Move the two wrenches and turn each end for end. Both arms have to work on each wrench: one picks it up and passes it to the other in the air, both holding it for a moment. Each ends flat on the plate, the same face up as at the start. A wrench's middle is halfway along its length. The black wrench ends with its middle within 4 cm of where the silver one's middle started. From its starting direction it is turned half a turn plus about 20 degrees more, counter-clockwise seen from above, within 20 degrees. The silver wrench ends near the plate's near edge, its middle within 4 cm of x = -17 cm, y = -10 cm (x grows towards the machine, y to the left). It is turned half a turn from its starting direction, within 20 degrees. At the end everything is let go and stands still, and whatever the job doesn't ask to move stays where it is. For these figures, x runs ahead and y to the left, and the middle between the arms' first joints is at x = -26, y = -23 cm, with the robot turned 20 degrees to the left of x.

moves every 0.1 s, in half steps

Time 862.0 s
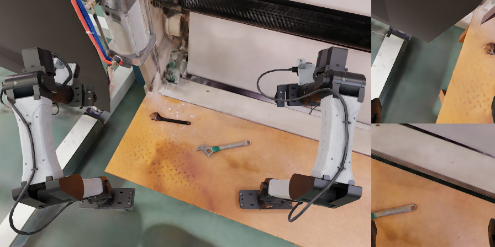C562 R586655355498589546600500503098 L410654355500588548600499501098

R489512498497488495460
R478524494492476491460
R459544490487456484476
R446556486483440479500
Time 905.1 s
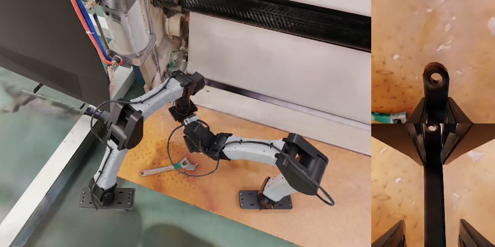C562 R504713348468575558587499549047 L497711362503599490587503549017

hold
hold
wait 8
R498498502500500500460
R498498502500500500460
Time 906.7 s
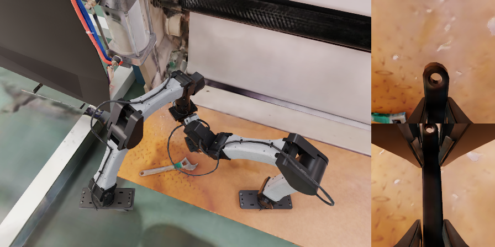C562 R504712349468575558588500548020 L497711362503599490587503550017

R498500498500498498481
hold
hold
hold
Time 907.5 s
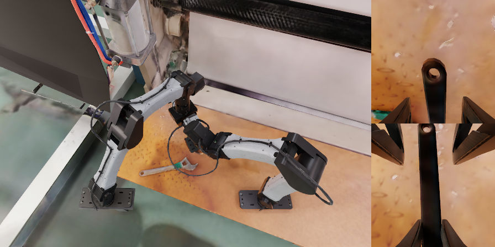C562 R505714348470577556587498550018 L497711361503599488587503549045

R496490503503502505483 L501500506
R497488505504504507483 L499500506
R497488505504504507490 L501500506
R497488505503504505490 L498482509
R497490505503504505490 L496464509
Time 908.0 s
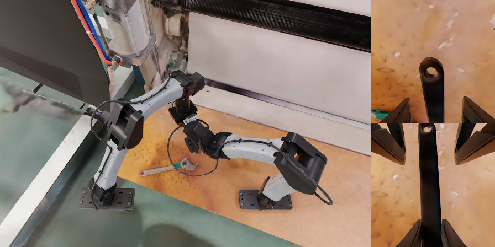C562 R504714348469577556586498550018 L497711361503599488587503549046

R513486491503494505490 L483434497
R528482478503482504490 L471412486
R553486469500458502490 L450416455
R565492468500436498490 L440416435
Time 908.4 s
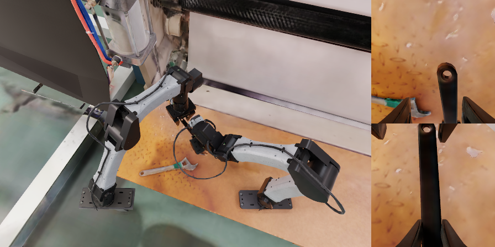C562 R510711346462575554582500557018 L493703358503599488587504549046

R570502472499422496490 L444436434
R560510463499408494490 L459460447
R550518455497400495490 L479484476
R549524447494394493490 L492496491
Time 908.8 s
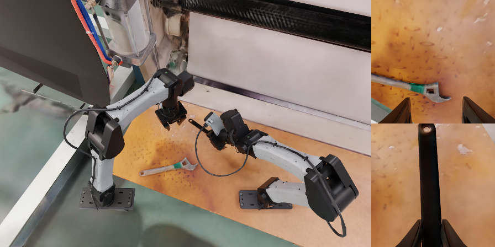C562 R524710348449575541560497580018 L486697349502599487587504549046

R547528439493390495490 L502494502506496499500
R547526438491388498490 L505490503505496497500
R545522440491388504490 L503490504506496499500
R547520441491390508490 L502490502
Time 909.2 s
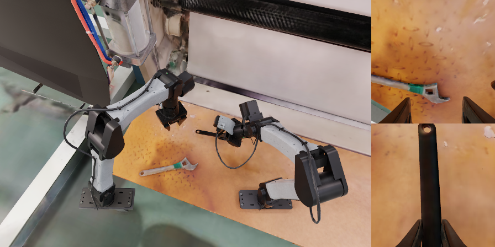C562 R536714347442580516521496598018 L486697350503599488587504549046

R540532437490406510490 L500490502
R531540432488422513490 L500492500
R510544431485444515490 L498496502
R496542440483464518490
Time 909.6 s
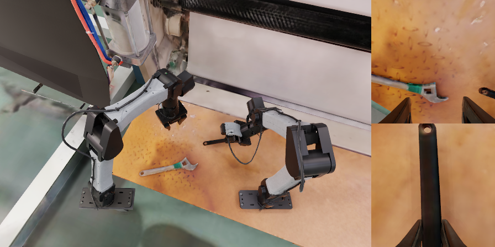C562 R543722345442582497487495599018 L486696350503599490586502550046

R486522452485480517490
R485508456483488516490
R485500456481494516490
R487498454478496515490
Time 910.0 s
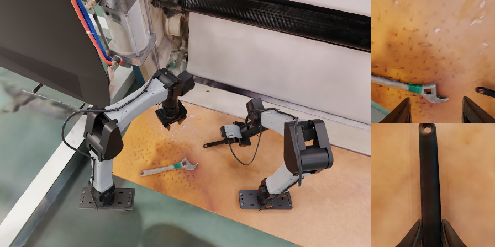C562 R543724345442581496481491598017 L486696350503599490586503550046

R486498452477498515490
R486498452475498515490
R489500453476498513490
R492500459478498511490
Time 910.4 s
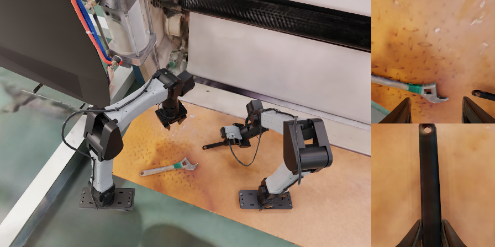C562 R542725342439579492481495598017 L486696350503599490586503550046

R494498469483500506490
R496496480489500504490
R498496490494500501490
R501498494
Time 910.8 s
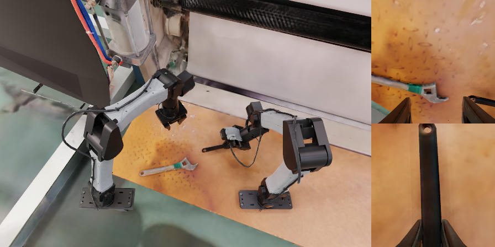C562 R541724339437576487480500598017 L486696350503599490586503550046

hold
hold
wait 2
R500512502
R500524502
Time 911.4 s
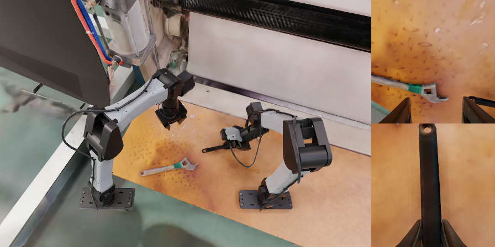C562 R541725339437576487480501598017 L486696350503599490586503550046

R501534504
R501536506
R500528510
R500520512506500499490
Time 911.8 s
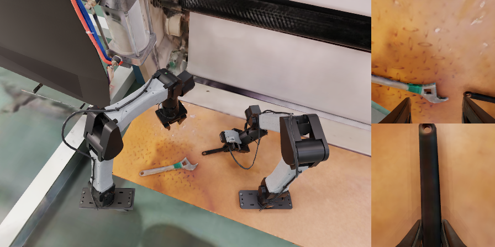C562 R541729338437576485480503598017 L486696350503599490586503550046

R500512512506500499490
R500508510
R500506508
R501506506
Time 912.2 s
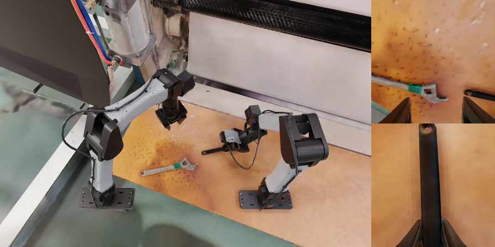C562 R541730338437576486480502598017 L486696350503599490586503550046

R501506506
R501506506
R501506506
R501506504
R503506504
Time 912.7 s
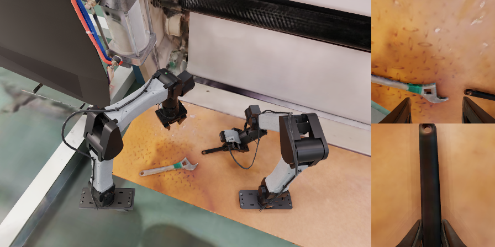C562 R541730339436576487480501598017 L486696350503599490586503550046

R502506502
R502506502
R502506502
R504506501
R504506499
R504506499
R500500500500500498490
R498494502500500500490
R498494502500500500514
R500494502502500500511
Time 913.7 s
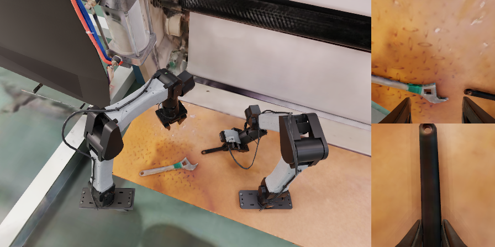C562 R540730339436576487480500598023 L486696350503599490586503550046

R499496504502500500510
R500496500
R500496500
R500496500
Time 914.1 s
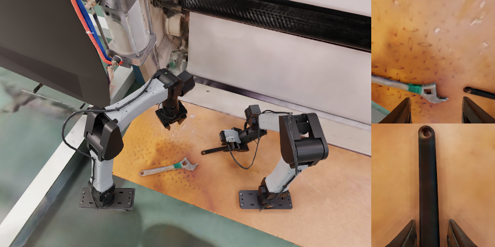C562 R540730339436576487481500598028 L486696350503599490586503550046

R500480500500500500519
R500466500500500500519
R502436502500500500510
R505410503
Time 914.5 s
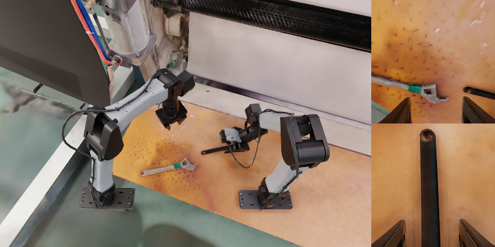C562 R541726340437576487480500598047 L486696350503599490586503550046

R513386503
R519378494
R526396487494500501500
R527416480492498502500
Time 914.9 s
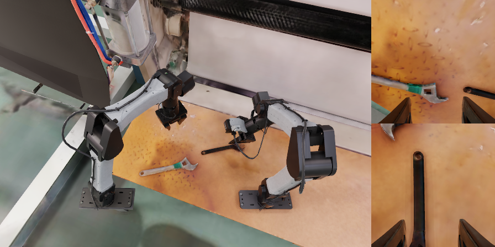C562 R543710343436577491482496598047 L486696350503599490586503550046

R518448476490498502500
R510468478492498502500
R502478481
R502480487
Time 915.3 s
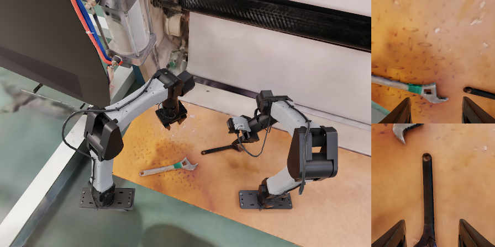C562 R545707341437576487481501598047 L486696350503599490586503550046

R500480492
R499480496
R500482498
R500486500
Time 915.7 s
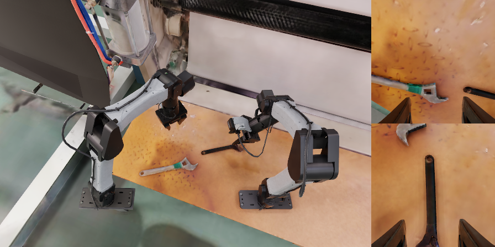C562 R545705340437576487481500598047 L486696350503599490586503550046

R500494500
hold
hold
hold
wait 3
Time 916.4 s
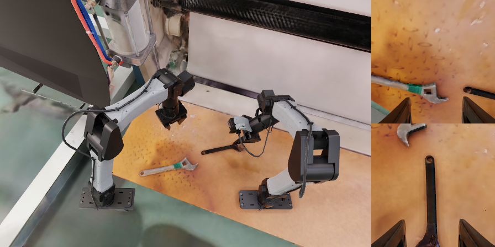C562 R545705340436576487481500598047 L486696350503599490586503550046

hold
hold
hold
hold
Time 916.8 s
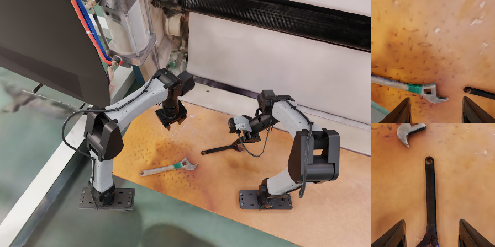C562 R545705340436576487481500598047 L486696350503599490586503550046

hold
hold
hold
hold
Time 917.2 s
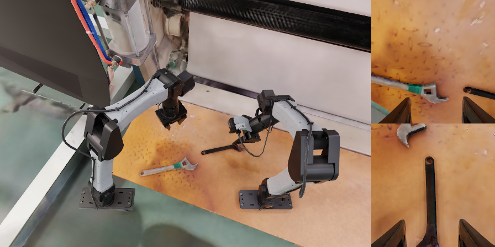C562 R545705340436576487481500598047 L486696350503599490586503550046

hold
hold
hold
hold
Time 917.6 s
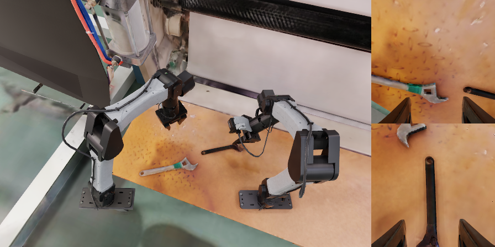C562 R545705340436576487481500598047 L486696350503599490586503550046

done
